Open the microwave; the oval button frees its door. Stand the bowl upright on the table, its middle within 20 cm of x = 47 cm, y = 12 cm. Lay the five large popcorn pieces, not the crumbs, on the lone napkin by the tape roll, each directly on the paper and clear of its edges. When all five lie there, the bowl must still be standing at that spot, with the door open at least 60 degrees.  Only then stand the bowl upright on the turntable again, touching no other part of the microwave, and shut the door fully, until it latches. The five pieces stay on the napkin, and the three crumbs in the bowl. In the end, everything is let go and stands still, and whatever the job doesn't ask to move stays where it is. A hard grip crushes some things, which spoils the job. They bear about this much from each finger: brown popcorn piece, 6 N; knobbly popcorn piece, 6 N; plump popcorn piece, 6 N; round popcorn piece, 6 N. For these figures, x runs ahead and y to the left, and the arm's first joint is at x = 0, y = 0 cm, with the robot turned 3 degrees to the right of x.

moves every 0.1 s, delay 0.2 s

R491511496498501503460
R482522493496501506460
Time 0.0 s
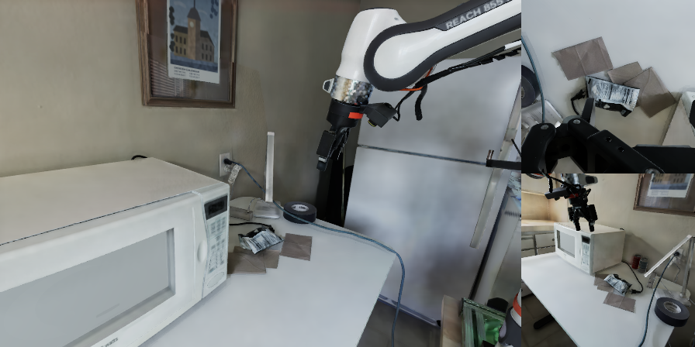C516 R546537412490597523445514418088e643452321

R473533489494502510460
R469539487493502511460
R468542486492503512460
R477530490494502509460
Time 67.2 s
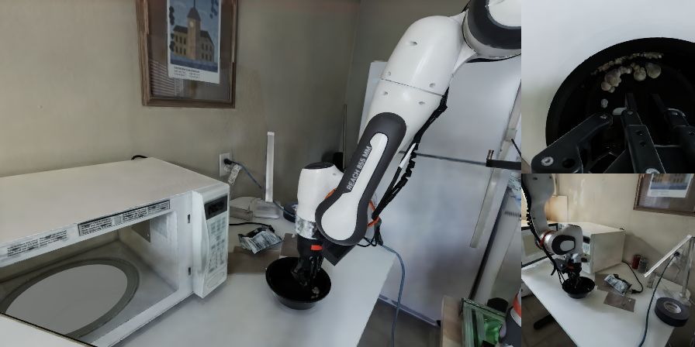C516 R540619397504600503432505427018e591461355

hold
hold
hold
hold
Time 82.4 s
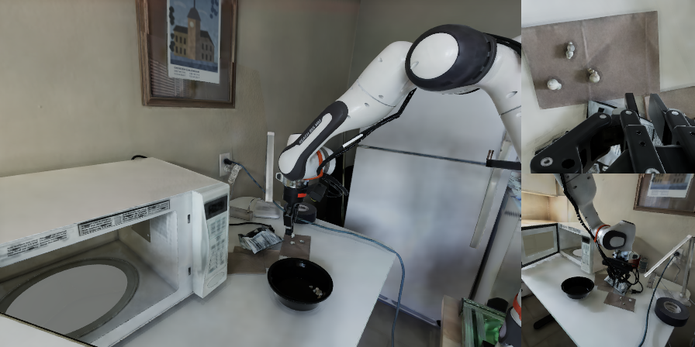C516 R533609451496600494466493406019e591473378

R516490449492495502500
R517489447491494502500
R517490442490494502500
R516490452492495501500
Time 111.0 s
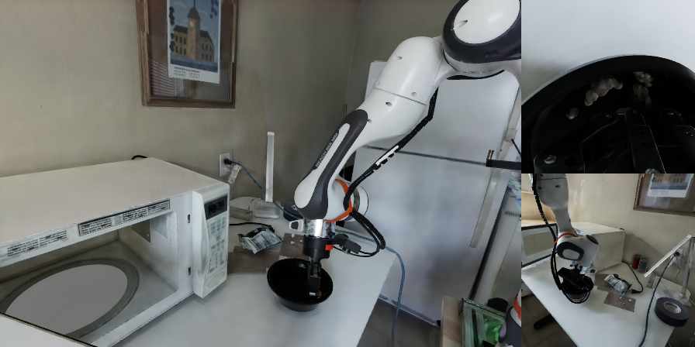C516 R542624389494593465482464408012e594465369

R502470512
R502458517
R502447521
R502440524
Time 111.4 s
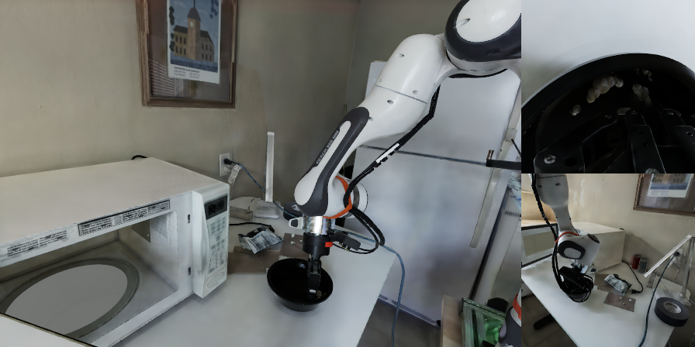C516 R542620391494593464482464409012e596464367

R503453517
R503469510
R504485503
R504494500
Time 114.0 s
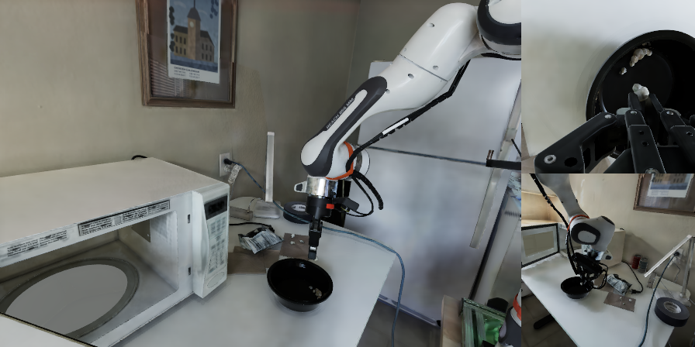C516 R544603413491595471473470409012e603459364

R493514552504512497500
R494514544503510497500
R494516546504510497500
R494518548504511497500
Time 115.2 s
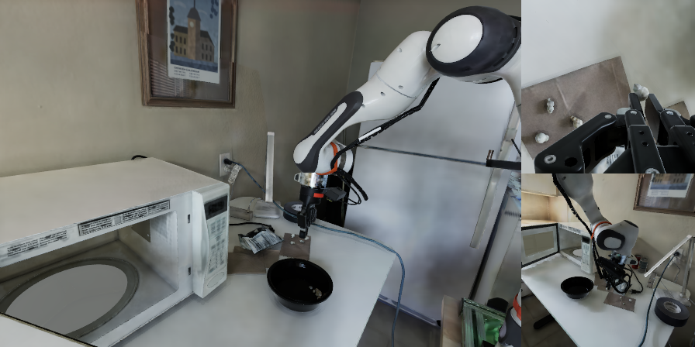C516 R543607448490598484449481416012e597470378

R494535536504508497500
R495540528503506497500
R495543521502505498500
R495538515502504498500
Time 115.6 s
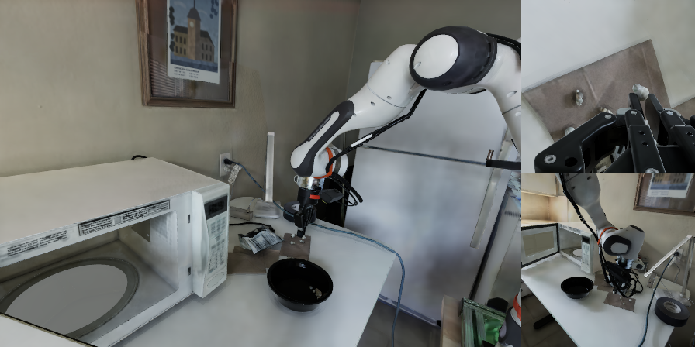C516 R543613456491599487443484419012e595475383

R495531512502503498500
R494523510502503499500
R494516509502502499500
R494512508502502499510
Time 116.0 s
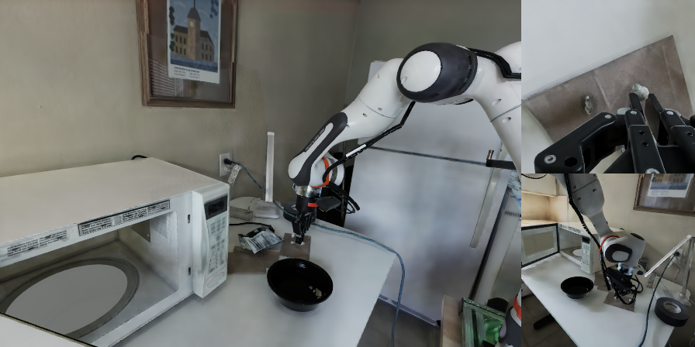C516 R543620457491599487442485420012e593479386

R495511507501502499510
R495511507501502499508
R495512506
R496511505
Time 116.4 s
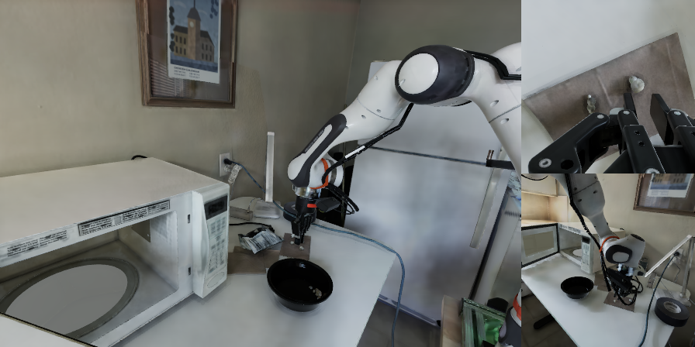C516 R543621458491599488442485420023e592481387

R497509504
R498506502
R499501501
hold
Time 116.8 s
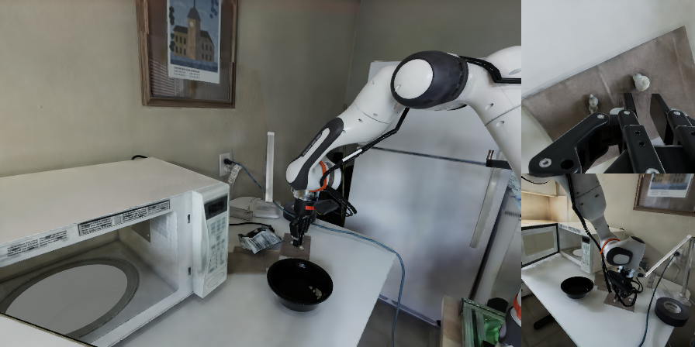C516 R542624459492599488441485421022e591482388

R502497500
R502486500
R502476499
R502459493501501500494
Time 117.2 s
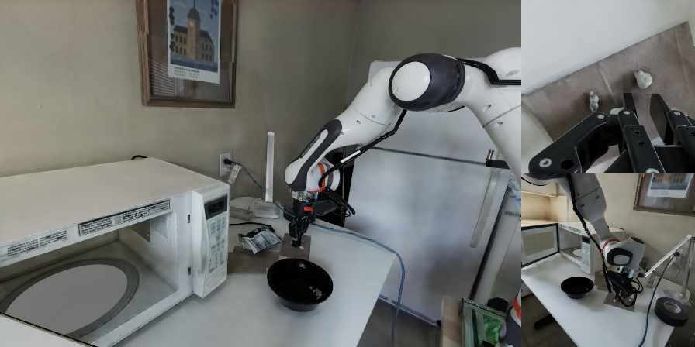C516 R541624460492599489441486421022e591482387

R502445485501502499494
R503450467503505497495
R505461451504508495500
R506474440506509495500
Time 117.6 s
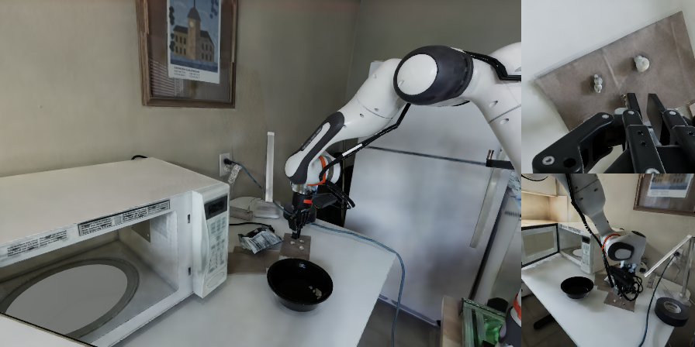C516 R540614462492599493439489422016e591478383

R507485436507510495500
R509491435508510495500
R510493437509511495500
R510493438509511495500
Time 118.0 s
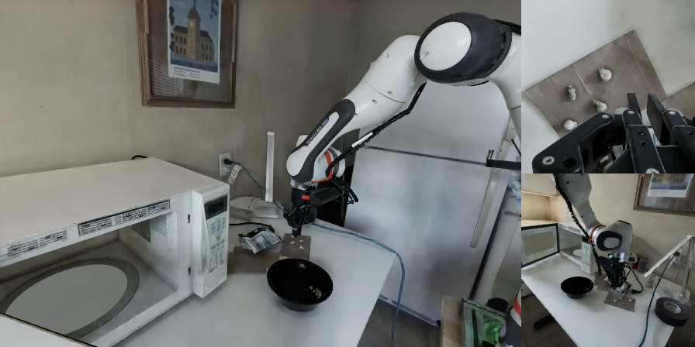C516 R539609448498600501431499427016e592469372

R510492439509511495500
R509491440509511496500
R509491441509511496500
R509492441509511496500
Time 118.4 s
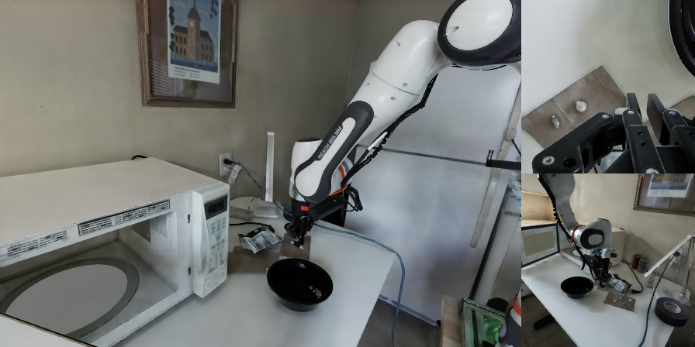C516 R539609432505599511424511436016e591464362

R509492442508511496500
R508493442508511497500
R508493443508512496500
R510492446508512496500
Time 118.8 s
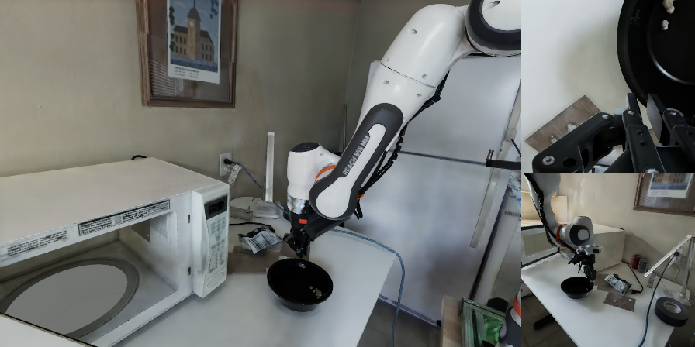C516 R539608417512597521419522446016e592460353

R513499452507511495500
R515504459506510495500
R516505473504507496500
R517510487502505497500
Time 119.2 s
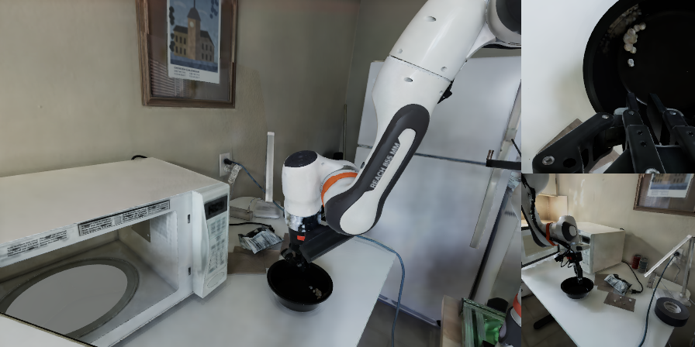C516 R539609402518594528414529458016e592458348

R517513498501503498500
R517516503
R513514503
R511514501
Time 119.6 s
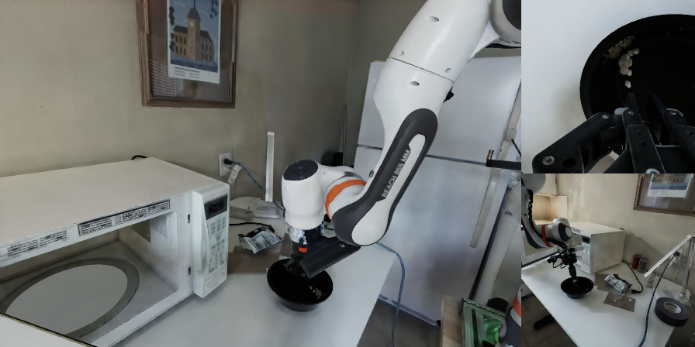C516 R542612400521593530413532462016e591459346

R509513501
R508512501
R508511501
R508511502
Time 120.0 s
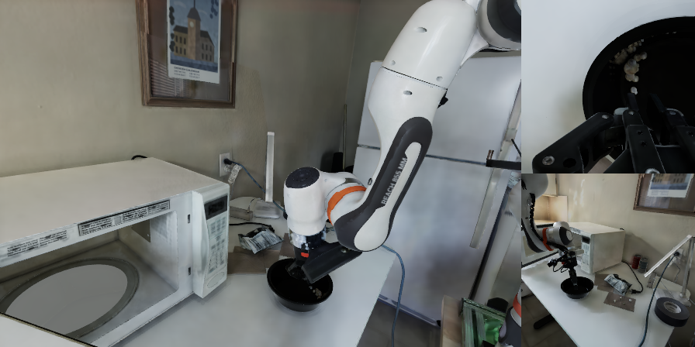C516 R543615401521593530413532462016e588461347

R508511502
R507509502
R506506502
R505503501
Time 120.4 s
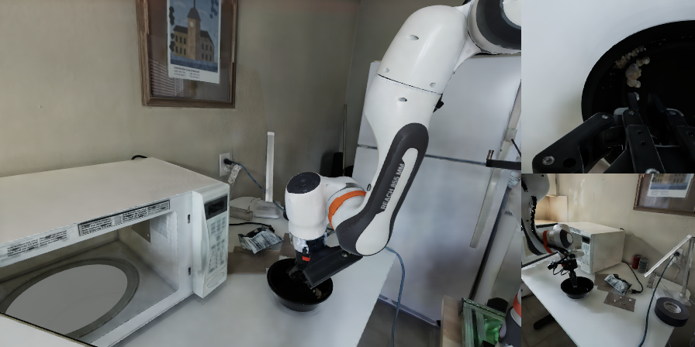C516 R544618401521593530413532462016e586462347

R504501501
R504501501
R504501501
R504501501
R503501500
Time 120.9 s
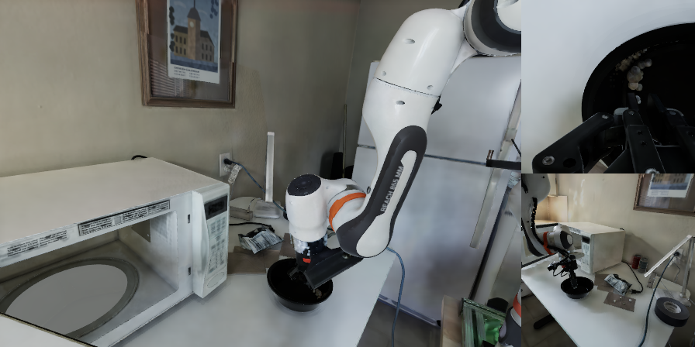C516 R545619401521593530413532462016e585462348

R502501498
R501501496
R501501496
R501500497
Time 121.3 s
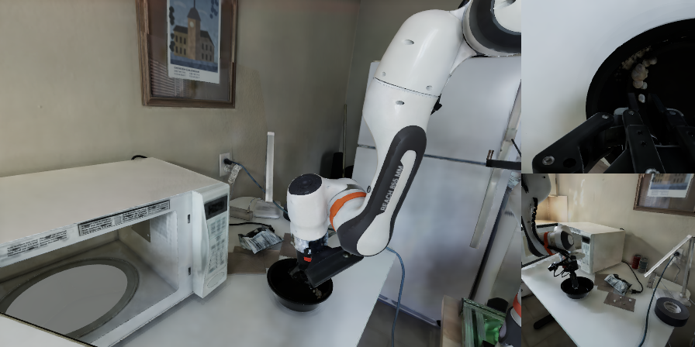C516 R545619402521593530413532463016e585462348

hold
hold
hold
hold
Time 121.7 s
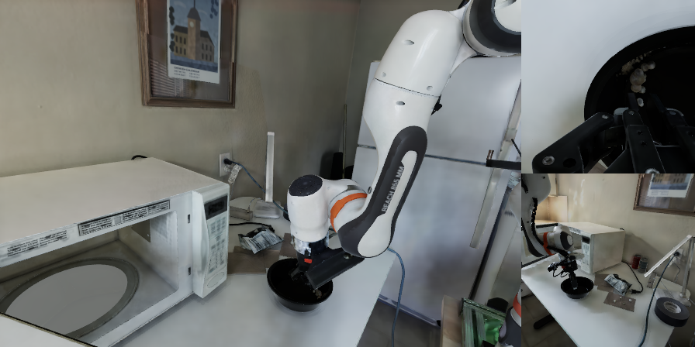C516 R546619401521593530413532462016e585462348

R501501501
R502504502
R502504502
R502506503
R502507503
R502508503
R502508504
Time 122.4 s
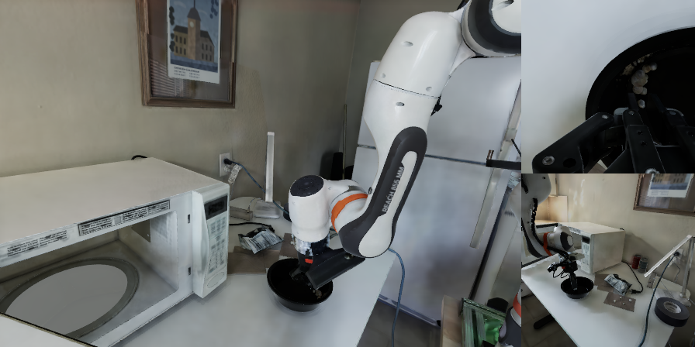C516 R546620401521593529413531462016e585463349

R501507504
R501506504
R500504504
R500503504
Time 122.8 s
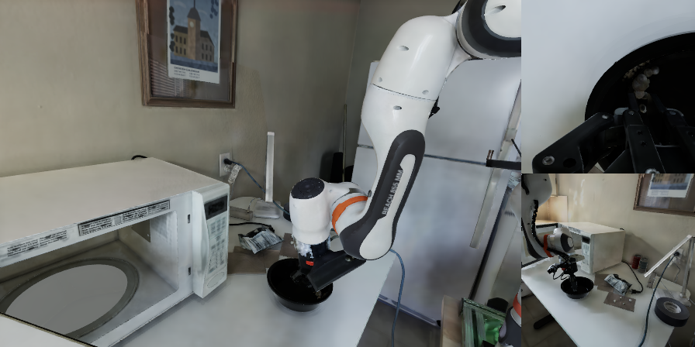C516 R547622401521593529413531462016e584463349

R499502504
R499502505
R499502505
R499501504
R498501503
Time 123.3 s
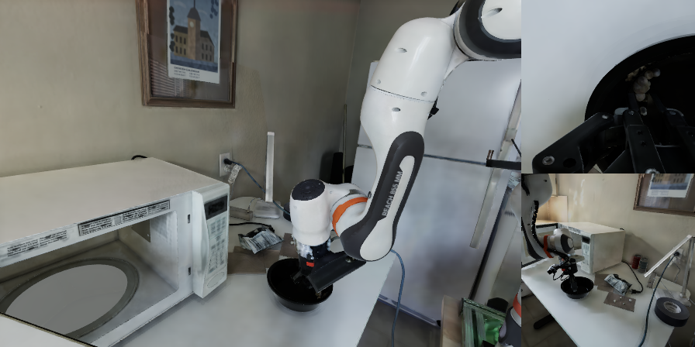C516 R547622402521593529413531462016e583464349

R498501502
hold
hold
hold
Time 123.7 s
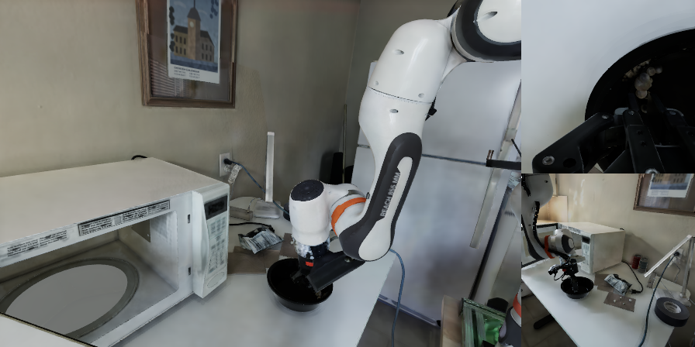C516 R547623403521593529413532462016e583464349

hold
hold
hold
hold
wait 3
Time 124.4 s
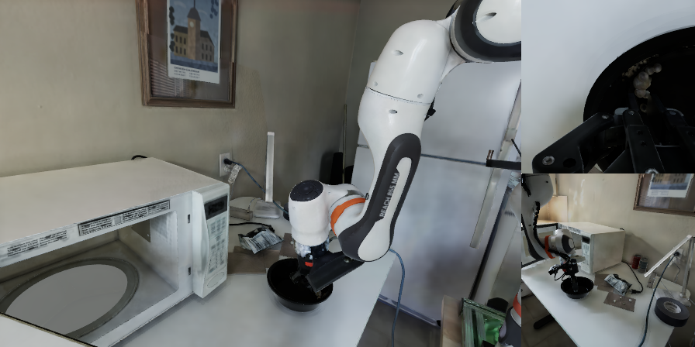C516 R546623403521593530413532462016e582465349

hold
R501499499500500499493
R501499499500500499493
R501499499500500499494
hold
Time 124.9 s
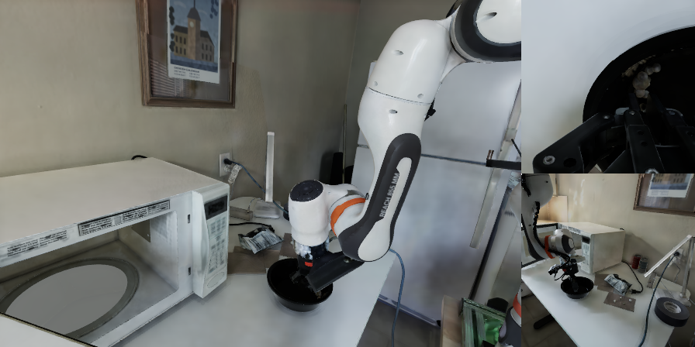C516 R546623403521593530413532462009e582465349

hold
hold
hold
hold
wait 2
